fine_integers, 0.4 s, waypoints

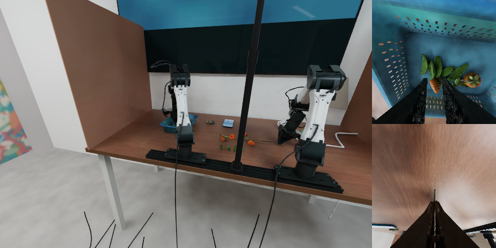R 302 -245 21, -4 31 -95, -99 -11 1, 1. L 346 409 58, -1 -3 -100, 100 5 -1, 29. Camera -597 77 459, 89 25 -38, 27 -96 0
30167,-24453,2125,-21723,19377,3563,58,34581,40935,5810,21544,22668,-380,2892

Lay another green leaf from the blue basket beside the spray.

30170,-24461,2107,-21721,19390,3577,42,34236,41724,5777,21471,22987,-313,2921
